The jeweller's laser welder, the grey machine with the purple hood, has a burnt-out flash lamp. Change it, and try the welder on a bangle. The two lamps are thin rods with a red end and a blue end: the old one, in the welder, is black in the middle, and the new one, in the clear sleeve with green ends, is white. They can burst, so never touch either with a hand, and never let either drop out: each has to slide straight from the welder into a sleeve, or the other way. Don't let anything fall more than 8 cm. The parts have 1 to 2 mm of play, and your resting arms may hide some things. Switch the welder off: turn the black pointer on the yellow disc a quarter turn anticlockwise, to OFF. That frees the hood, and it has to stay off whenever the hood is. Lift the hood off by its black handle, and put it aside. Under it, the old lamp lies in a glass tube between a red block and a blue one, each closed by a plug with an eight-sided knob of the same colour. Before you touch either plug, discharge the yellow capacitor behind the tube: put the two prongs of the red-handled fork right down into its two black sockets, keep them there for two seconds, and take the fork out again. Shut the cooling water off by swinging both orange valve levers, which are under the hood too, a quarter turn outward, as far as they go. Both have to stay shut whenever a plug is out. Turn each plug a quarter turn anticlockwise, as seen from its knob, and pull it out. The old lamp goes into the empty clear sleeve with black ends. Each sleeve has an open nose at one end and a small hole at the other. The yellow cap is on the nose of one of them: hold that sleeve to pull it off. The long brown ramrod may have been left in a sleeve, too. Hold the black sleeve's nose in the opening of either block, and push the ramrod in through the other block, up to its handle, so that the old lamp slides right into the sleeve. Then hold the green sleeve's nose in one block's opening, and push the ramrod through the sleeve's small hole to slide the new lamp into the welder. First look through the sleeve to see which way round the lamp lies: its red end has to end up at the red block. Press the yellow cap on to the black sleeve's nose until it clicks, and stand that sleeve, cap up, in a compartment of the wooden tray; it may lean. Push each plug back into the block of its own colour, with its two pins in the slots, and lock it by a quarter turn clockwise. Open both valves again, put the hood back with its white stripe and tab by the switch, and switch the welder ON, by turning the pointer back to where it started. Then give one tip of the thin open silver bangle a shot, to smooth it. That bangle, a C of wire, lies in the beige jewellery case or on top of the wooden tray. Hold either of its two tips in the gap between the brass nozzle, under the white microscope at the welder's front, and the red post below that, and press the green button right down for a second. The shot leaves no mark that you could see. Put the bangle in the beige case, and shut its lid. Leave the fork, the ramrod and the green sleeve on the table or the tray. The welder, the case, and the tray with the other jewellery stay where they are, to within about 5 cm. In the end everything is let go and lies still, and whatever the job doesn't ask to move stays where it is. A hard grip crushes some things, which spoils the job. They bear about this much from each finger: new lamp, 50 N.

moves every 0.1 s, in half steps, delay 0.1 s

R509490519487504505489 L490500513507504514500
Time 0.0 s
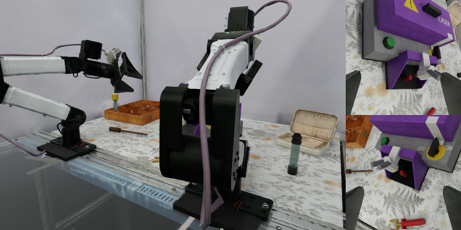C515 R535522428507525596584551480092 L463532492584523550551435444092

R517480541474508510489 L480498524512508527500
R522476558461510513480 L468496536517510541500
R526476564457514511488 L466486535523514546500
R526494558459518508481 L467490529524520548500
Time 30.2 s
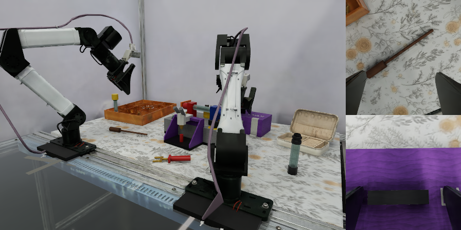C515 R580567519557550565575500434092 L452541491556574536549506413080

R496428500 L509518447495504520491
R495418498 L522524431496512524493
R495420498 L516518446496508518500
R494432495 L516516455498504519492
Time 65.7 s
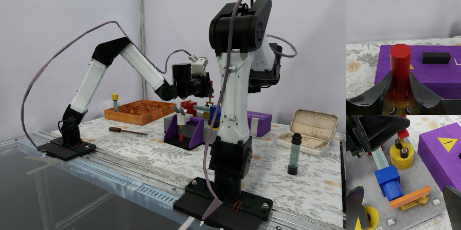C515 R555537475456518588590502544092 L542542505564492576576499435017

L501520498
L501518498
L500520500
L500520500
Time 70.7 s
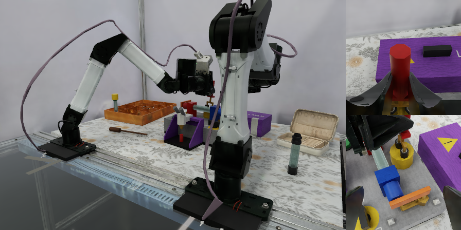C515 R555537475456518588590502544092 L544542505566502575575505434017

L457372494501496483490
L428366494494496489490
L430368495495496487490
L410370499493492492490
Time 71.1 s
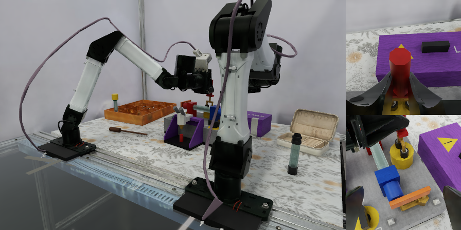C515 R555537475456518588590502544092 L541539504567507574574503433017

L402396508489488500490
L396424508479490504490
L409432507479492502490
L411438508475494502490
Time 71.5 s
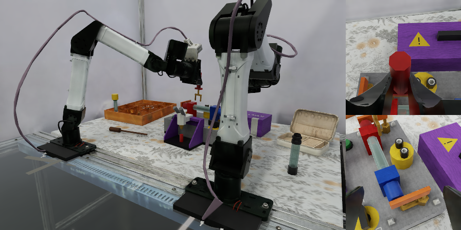C515 R555537475456518588590502544092 L528533504562520576577505436017

L414450505471498502490
L439450503477500498490
L440450506475500497490
L447448507473500497490
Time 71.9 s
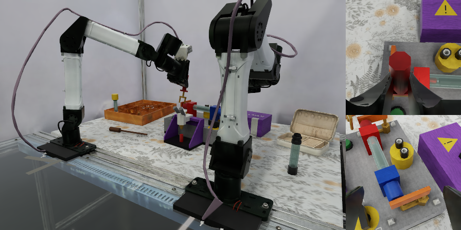C515 R555537475456518588590502544092 L513537507554540574579506440017

L445456510470500499490
L442458517467500500490
L448468518467500500490
L454480519466502502490
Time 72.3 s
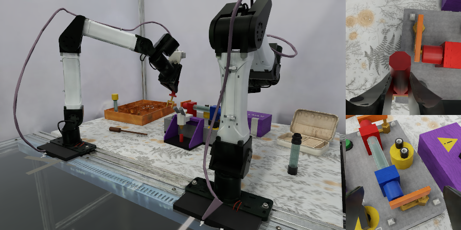C515 R555537475456518588590502544092 L501543509543561566582505442017

L478466510479504493490
L489478515481506494490
L495492520479506497490
L507486523485506493490
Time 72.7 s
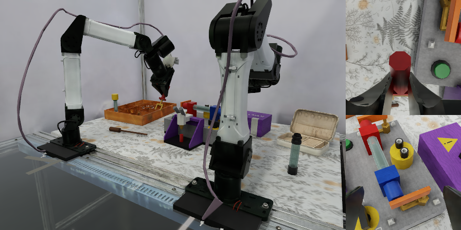C515 R555537475456518588590502544092 L491549511534577555583503444017

L506500536484504497490
L508510536483506499490
L515502535486508496490
L516512542487508499490
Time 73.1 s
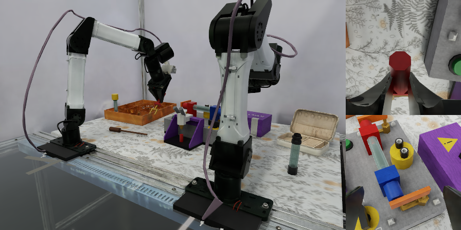C515 R555537475456518588590502544092 L486557514524588542585502448017

L518518543487510499490
L523516546490512498490
L525528551490512498490
L527534552489510500490
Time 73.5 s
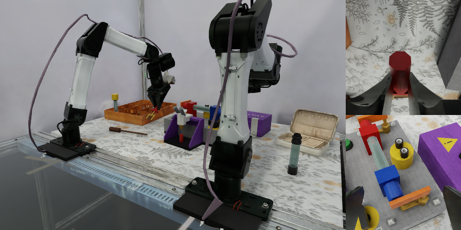C515 R555537475456518588590502544092 L482567518514595529586502450017

L531538553489510500490
L534516546496512494490
L534514542500512491490
L533506539502512490490
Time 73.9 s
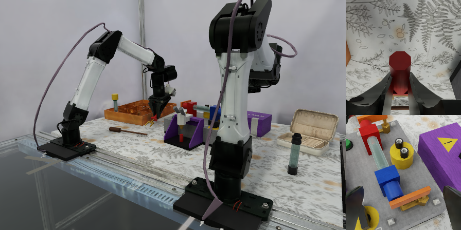C515 R555537475456518588590502544092 L481578522505598517587504451017

L540502542506512487490
L538506541508512486490
L534504535511512485490
L537498534514512484490
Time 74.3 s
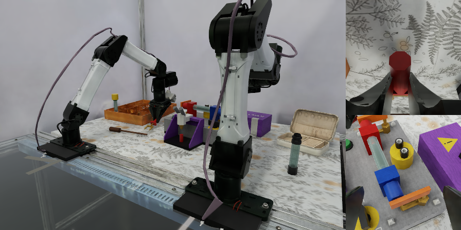C515 R555537475456518588590502544092 L480584523502599511587504450017

L542498534515510482490
L540500533515510482490
L538498533515510482490
L538502533515510482490
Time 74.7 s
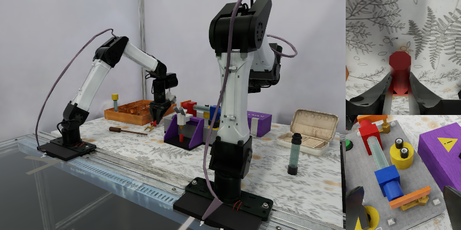C515 R555537475456518588590502544092 L480585523502599511586504450017

L538508533515510482490
L538514533515510482490
L539518531515510482490
L539514531516510485490
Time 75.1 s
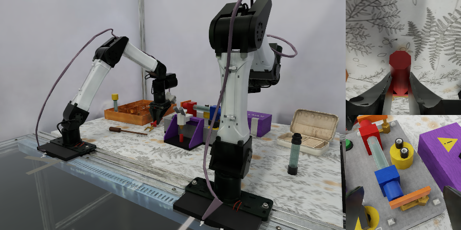C515 R555537475456518588590502544092 L481586524503599511586502450017

L537510530516510485490
L538508528516510485490
L536506527516510485490
L536504527515510487536
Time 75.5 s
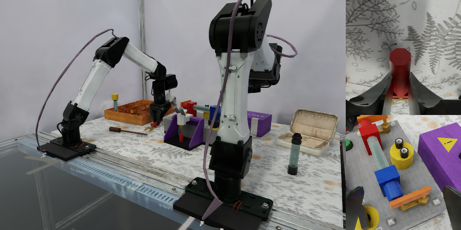C515 R555537475456518588590502544092 L481587524504599511586502449017

L536502527513510486536
L536500527513510486533
L534492526516510485505
L536490527516510485500
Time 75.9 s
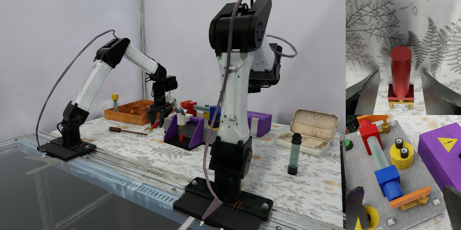C515 R555537475456518588590502544092 L481589524503599510586502449049

L536490527516510485500
L536490527516510485500
L536490527516510485500
L536490527516510485500
L536490527516510485500
L536490527516510485500
L536490527516510485500
L536490527516510485500
L536490527516510485500
L536490527516510485500
L536490527516510485500
L536490527516510485500
L536490527516508485500
L534490526516506485500
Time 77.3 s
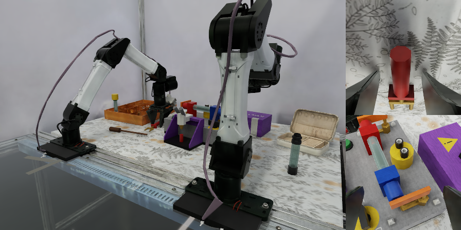C515 R555537475456518588590502544092 L481589524504599511586502448049

L531490527513504486500
L528490526513502486500
L529490524512502488500
L527490523512502488500
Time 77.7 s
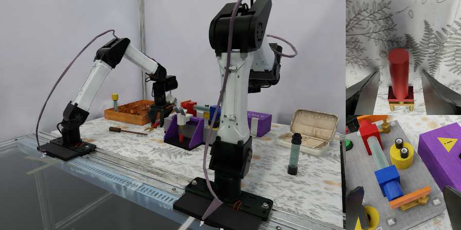C515 R555537475456518588590502544092 L481589525505599511585502447049

L527490523512502488500
L527490523512502488500
L527490523512502488500
L527490523512502488500
L525490522511500490500
L517490516508500493500
L511492509506500496500
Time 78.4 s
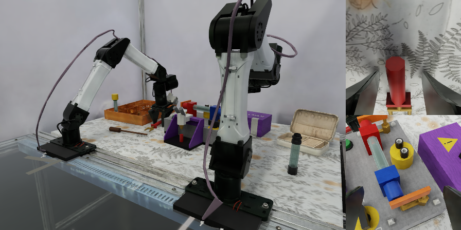C515 R555537475456518588590502544092 L484589527509599514585500447049

L506492505
L505492504
L502492501
L500492500
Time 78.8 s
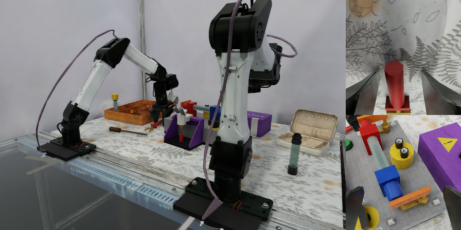C515 R555537475456518588590502544092 L485589528510598516585500447049

L500492500
L501492498
L500492500
L500492500
L501492498
L500492500
L500492500
R501502503491514500488 L501468498
R500504504482528501488 L501442498
R501508507473540501479 L501418498
R506508505467548500487 L500396500
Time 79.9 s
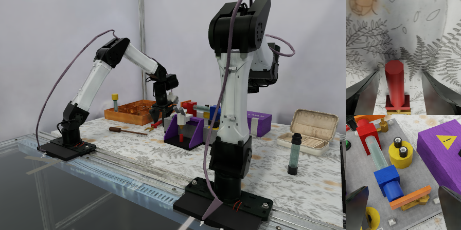C515 R554538476460521589592503540079 L484588527509598515585500447049

R515514505464554501479 L502406501
R524516506462558502487 L495426496
R527512508465556500479 L492418479508504493495
R528504506470550499487 L493400466516510485495
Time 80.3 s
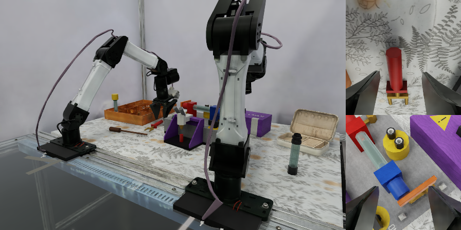C515 R552541477477536591597508521056 L485581528509598515585500447049

R529500504474546499491 L498378455522514479495
R528498502481538498500 L506386463522514479500
R523500502481536498491 L521392468526516477490
R521504503480538500491 L523406469525516478490
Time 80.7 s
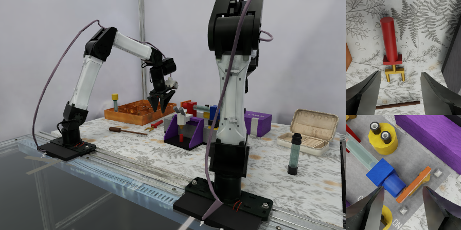C515 R553542478493547588600509503044 L485569522518596522582498442046

R520502505478538499493 L519414463524516480492
R519506506476542500493 L538406465529520476490
R522514505473544501493 L557400471531520470491
R521518503473542501495 L559410481530518472493
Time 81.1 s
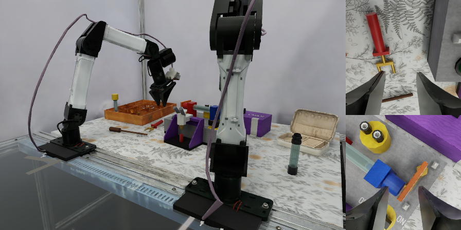C515 R553541479504554584599509489033 L489559516528591529576497435034

R521520498474540499500 L570426492528518473494
R521518496477538498500 L570438501526516477494
R520514496478534499500 L569444507526514477495
R519512497481530498500 L568444509523512478500
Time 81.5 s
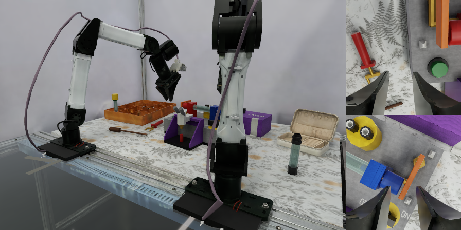C515 R553544479515564576596508474031 L498553513540585535569497428028

R519508497486526498500 L559448509520510480500
R517508497486524498500 L554456511516508483500
R514508498486524498500 L550466511514506489500
R513506499486522496500 L546476510510506492500
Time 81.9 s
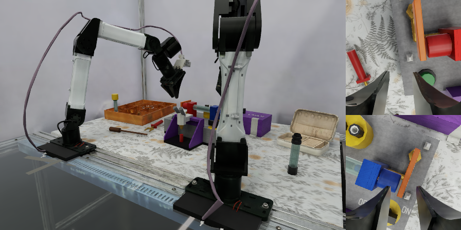C515 R554546479522569569593506465031 L504550513547580538566498425028

R513506499488522497500 L542478508510506492500
R512508497488520497500 L539478507510506492500
R514506498488520497500 L536474508510506492500
R513504499489520495500 L539474507510506492500
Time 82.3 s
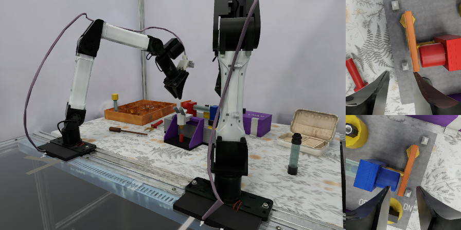C515 R554547479526573564591504458031 L507551513548579539564499423028

R513504499491516496500 L536474508508506493500
R513502499494514495500 L530472507508504493500
R513500499495510496500 L524470506508502493500
R514496502496510494500 L520470505506502492500
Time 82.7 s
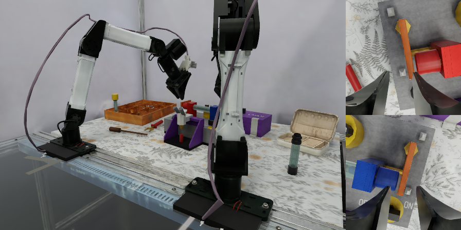C515 R554548478528575560589503455031 L510552514549578539562500422028

R514496504498508495500 L520470505506502492500
R514496504498508495500 L518470504506502492500
R512496503498506495500 L518470504506502492500
R512496503498506495500 L517470506506502492500
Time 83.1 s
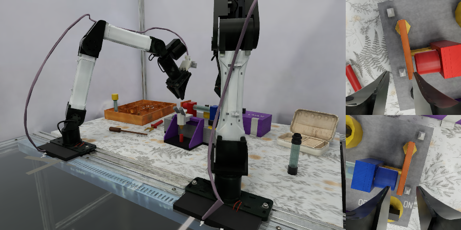C515 R554548478529575559589503454031 L510552514549578539562500422028

R512496503498506495500 L518472504506502492500
R512496503498506495500 L518472504506502492500
R512496503498506495500 L516472503506502492500
R511496505500506496500 L516472503505502494500
R508500501 L516472503505502494500
R504500500 L514474502505500494500
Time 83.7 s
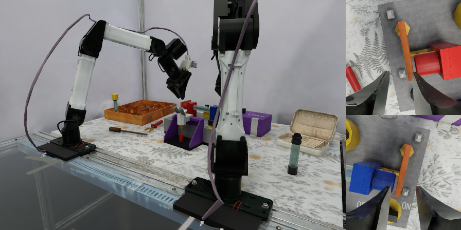C515 R555548479531575558588501452031 L510551514549578539562500422028

L514472502505500494500
L514472502505500494500
L514474502505502494500
L514472504505500494500
L514474504505500494500
L514472504505500494500
L514472502503502493500
L514472502503502493500
L514472502503502493500
L514474502503502493500
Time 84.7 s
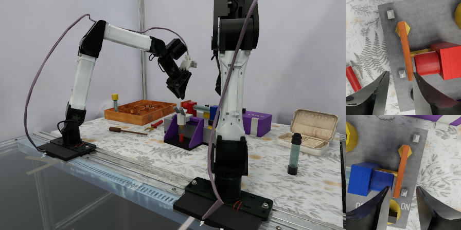C515 R556548479532575558587501451031 L510551514549578540562501422028

L514472502503502493500
L514474502503502493500
L514476502503502493500
L513478501502502495500
L513478501502502495500
L513478501502502495500
L513478501502502495500
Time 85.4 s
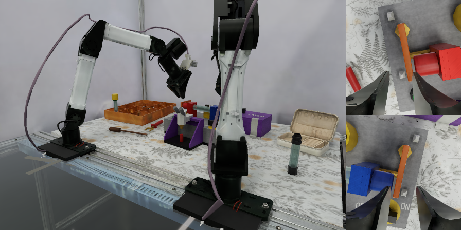C515 R556548479532575558587501451031 L511551514550577540562501422028

L510480502
L508484501
L506490501
L507490499
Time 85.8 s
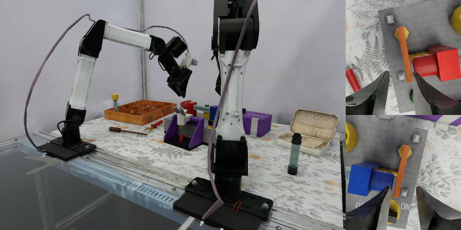C515 R556548479532575558587501451031 L511549514551576540562500421028

L507490499
L506490501
L507490499
L507490499
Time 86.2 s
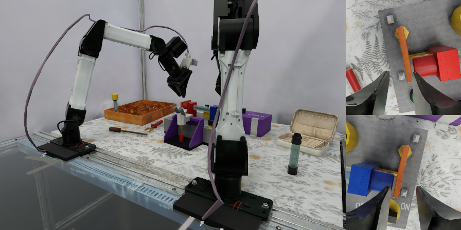C515 R556548479532575558587501451031 L511549514551576540562501421028

L507490499
L507490499
L506490501
L505492498
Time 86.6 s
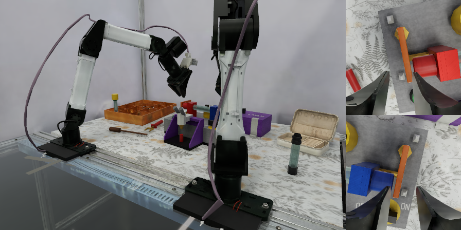C515 R556548479532575558587501451031 L512549515551576540562500421028

L503494497
L503498499
hold
R502514505500500500495 L506510501
R505526509500500500495 L512524503
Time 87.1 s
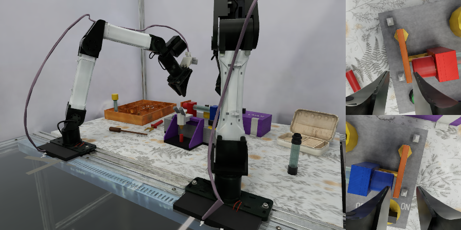C515 R556548479532575558587501451030 L512548515551576541562500421028

R508538512500500500495 L515534505
R509546515 L519544506501502498500
R509548513 L516548507500502500495
R510542516 L513548506500502500505
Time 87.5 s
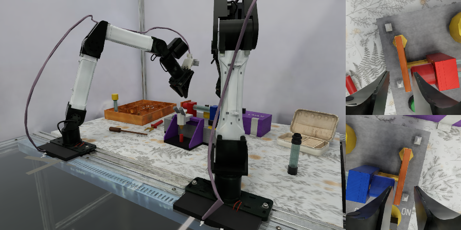C515 R556552480532575557587500451025 L514551516552575541562500421028

R511536518 L513546506
R511534518 L512546508
R509526513 L506538505
R508520506 L504530502
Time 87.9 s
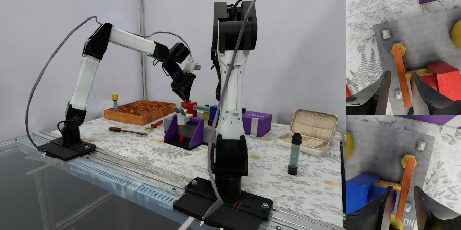C515 R556556483532575558587500451025 L517555517553574541561500421025

R511514496501484498500 L490524502499516502500
R515514487501468498500 L483520503499532502500
R517514481500452500500 L477522507500544504500
R515508476498444499500 L472514514501550503500
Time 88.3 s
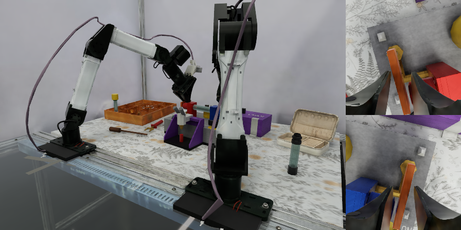C515 R558558484530574560589500455025 L517558517556574537555501416025

R509502475498436499500 L468508516501554503500
R508502473497434497500 L468508516501558503500
R514502473499434497500 L467508520503554503500
R517502472499434497500 L468508523502550505500
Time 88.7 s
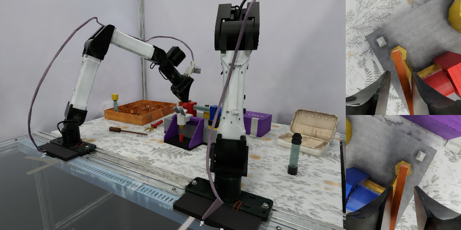C515 R560559483513575565598501479025 L516559519564574522532500405025

R518502475499438497500 L475510522500544504500
R516504479499440497500 L483510519500540504500
R515502487498444499500 L485512518500536504500
R517502492498446499500 L485512519500532504500
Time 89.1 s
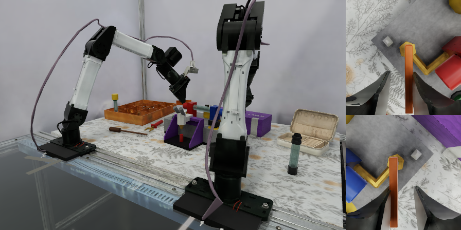C515 R563559481497574567600501504025 L514558522567574509512501401025

R517502492498454499500 L485512519500526504500
R517502492501462498500 L485510519500520504500
R517502492501468498500 L485510519500516504500
R517502492501472498500 L485510519500514504500
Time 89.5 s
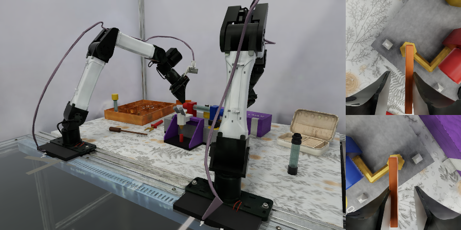C515 R564559481483575564597501524025 L514559523567574500499501400025

R517502492501474498500 L485510519501512503500
R519502493501476498500 L486510522501512503500
R518502495501476498500 L486510522501512503500
R518502495500476500500 L486510522498512504500
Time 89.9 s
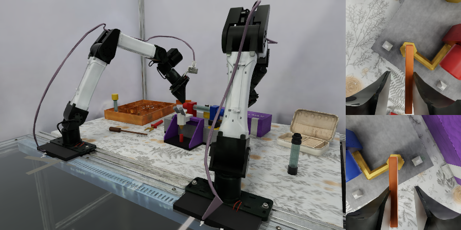C515 R565560481477575562594501535025 L514559524567574495491501400025

R520502496502476501500 L487510523501512503500
R519502497502476501500 L487510523501510503500
R519502497503476499500 L487510523501510503500
R519500497503476499500 L489510524501510503500
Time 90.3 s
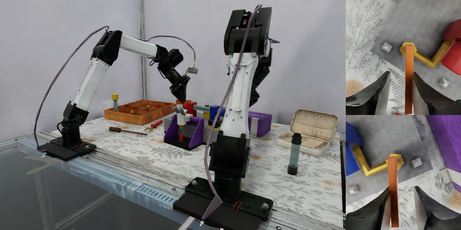C515 R565560482470575559590501544025 L514559524566574490484500401025

R518500499504476500500 L489510524501512503500
R518498499504476500500 L490510526502512501500
R518498499504476502500 L490510526502512501500
R518498499504476502500 L490508526503512499500
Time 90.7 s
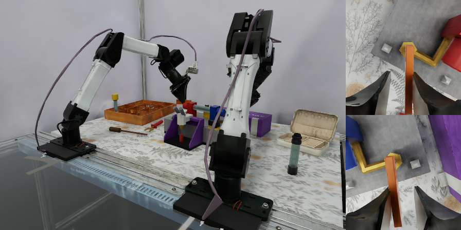C515 R566560482465576555585501553025 L514559524564575485478500403025

R516498498505476502500 L490508526503510499500
R516498498505476502500 L492508527503510499500
R512496497505482502500 L492508527502510501500
R512496497505488502500 L491508529502512501500
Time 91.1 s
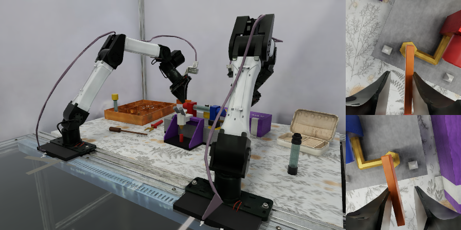C515 R567560483460577550579502561025 L515559525563575481471500404025

R512496497508492501500 L492508527503512499500
R512496497507496503500 L492508527503512499500
R512494497507498503500 L493508525503512499500
R512494497506498505500 L493508525501512498500
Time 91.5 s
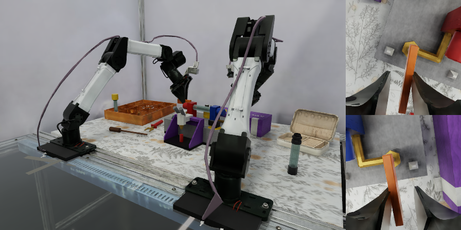C515 R567561483459577549577501563025 L515559526561575477465500406025

R512494497506498505500 L491508525501508498500
R512496497506498505500 L490506522
R512494497506498505500 L489506519
R512496499506498505500 L489506519
